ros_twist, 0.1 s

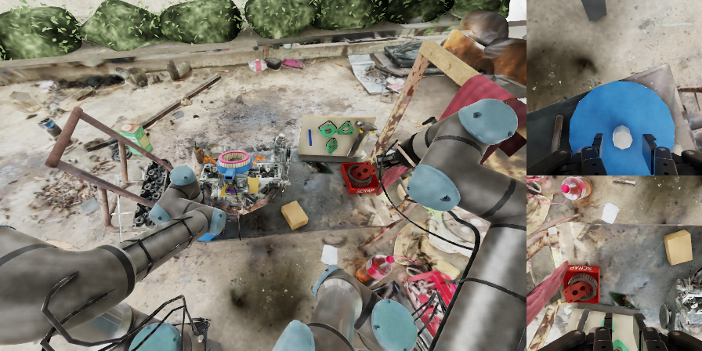R 375 -362 419, 48 0 -88, -2 100 -1, 25. L 441 257 58, 0 0 -100, 34 94 0, 44. Camera -43 26 924, 63 -4 -77, -8 -100 -2

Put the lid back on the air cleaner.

right_twist: {linear: {x: 0.000, y: 0.000, z: 0.000}, angular: {x: 0.00, y: 0.00, z: 0.00}}
right_gripper: {position: 0.025}
left_twist: {linear: {x: 0.000, y: 0.000, z: -0.010}, angular: {x: 0.00, y: 0.00, z: 0.00}}
left_gripper: {position: 0.044}
